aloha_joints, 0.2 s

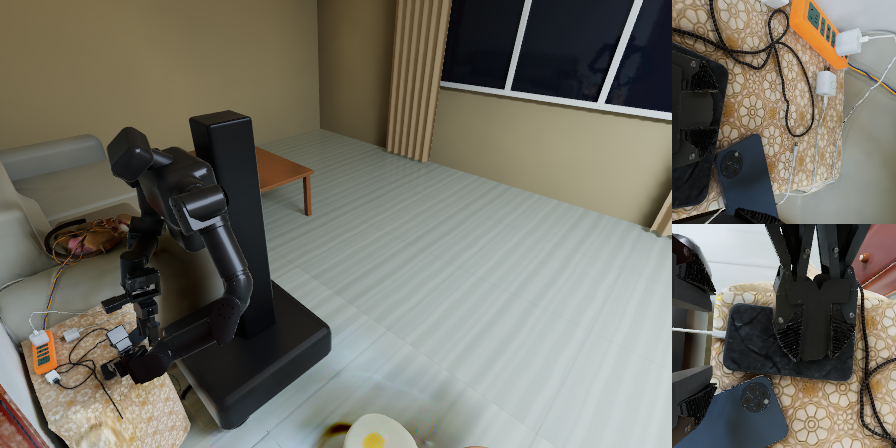R joints -7 -19 55 -112 -90 35 -82, 227 33 41, 24 11 -97, 7 -99 -10, 50. L joints -6 35 -38 -87 4 -2 -45, 331 32 27, 13 -83 -54, -99 -14 -3, 0. Camera 359 1141 1065, -60 -61 -52, -72 70 0
[-0.099, 0.613, -0.671, -1.513, 0.072, -0.031, -0.792, 0.00, -0.120, -0.335, 0.956, -1.957, -1.571, 0.607, -1.437, 0.61]

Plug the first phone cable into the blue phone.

[-0.042, 0.662, -0.638, -1.674, 0.103, 0.093, -0.755, 0.00, -0.101, -0.430, 0.961, -2.061, -1.502, 0.591, -1.380, 0.62]
